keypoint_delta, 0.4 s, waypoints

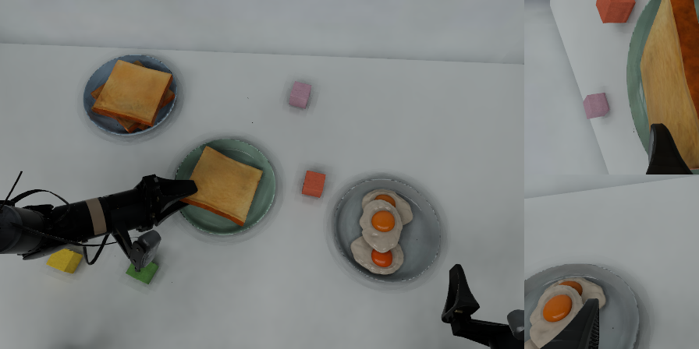R 312 550 58, 10 38 92, 99 8 -14, 100. L -124 629 206, 82 41 39, -35 91 -20, 30. Camera 697, 0 93 36, 100 0 0

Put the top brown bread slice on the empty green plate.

R500500500 L488494497470539485490541494
